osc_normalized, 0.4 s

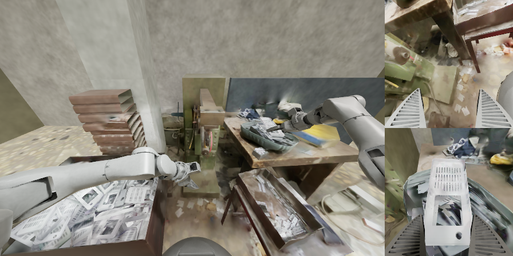R 717 -582 981, 69 -1 -72, -7 -100 -4, 99. L 459 10 834, 47 -39 -79, -88 -20 -42, 114. Base. Camera 42 24 1405, 86 -1 -50, -1 -100 0

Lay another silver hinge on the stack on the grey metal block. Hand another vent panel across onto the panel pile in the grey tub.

[0.014, -0.001, -0.033, -0.005, -0.007, 0.002, -0.27, -0.015, -0.008, -0.013, 0.001, 0.006, -0.002, -0.92, 0.000, 0.000, 0.000]
